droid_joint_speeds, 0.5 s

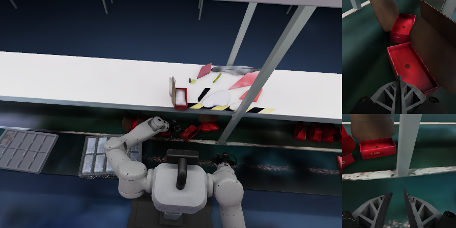R joints -144 -73 103 -136 25 31 -12, 299 -303 132, 78 -12 -62, -13 -99 4, 23. L joints 43 -54 -16 -79 -45 21 -24, 487 -22 97, 29 -71 -64, -91 -42 5, 0. Camera -174 42 1321, 54 2 -84, 7 -100 2

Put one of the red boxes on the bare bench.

[0.00, 0.00, 0.00, 0.00, 0.00, 0.00, 0.00, 0.71, 0.72, -0.16, -0.54, -0.32, 0.20, 0.07, 0.79, 1.00]
